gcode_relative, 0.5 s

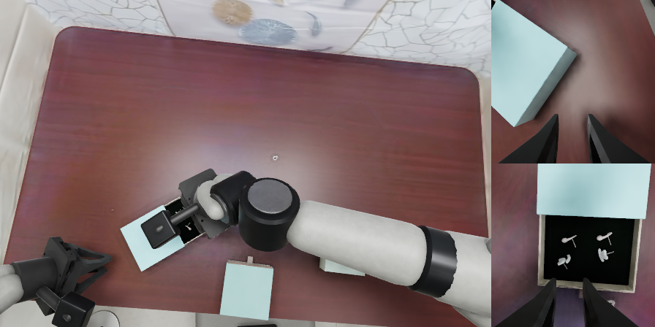R 344 127 61, -24 28 -93, 87 49 -8, 21. L 266 312 54, 0 -53 -85, -86 44 -27, 23. Camera 347 67 590, 17 -5 -98, -6 -100 4

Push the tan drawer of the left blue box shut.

T1 G91 G1 X12.9 Y-9.2 Z0.5 A7.9 B2.1 C-0.7 S21.8
T2 G91 G1 X3.6 Y-5.9 Z-4.4 A0.0 B0.0 C0.0 S24.0
